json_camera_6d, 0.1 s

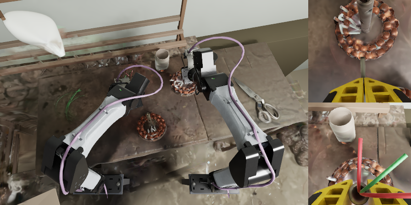R 143 -137 769, -17 -34 93, 97 -24 8, 16. L -117 -2 796, -18 0 98, 94 -28 18, 1. Camera 867, -1 -39 -92
{"right": {"position": [0.143, -0.137, 0.769], "rotation": [-0.194, -0.909, -0.368, 0.967, -0.241, 0.084], "gripper": 0.016}, "left": {"position": [-0.117, -0.002, 0.796], "rotation": [-0.278, -0.959, -0.050, 0.943, -0.282, 0.176], "gripper": 0.001}}

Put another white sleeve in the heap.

{"right": {"position": [0.118, -0.127, 0.772], "rotation": [-0.221, -0.886, -0.408, 0.951, -0.288, 0.110], "gripper": 0.000}, "left": {"position": [-0.138, 0.004, 0.782], "rotation": [-0.287, -0.956, -0.063, 0.948, -0.292, 0.125], "gripper": 0.000}}
